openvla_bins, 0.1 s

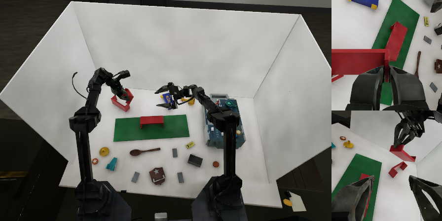R -47 -65 1054, -95 18 27, -13 -97 20, 65. L -220 -67 1075, 53 58 62, 41 46 -79, 6. Camera 1059, 1 -57 -82

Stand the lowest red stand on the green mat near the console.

128 128 128 128 128 128 255 134 128 125 123 136 122 0
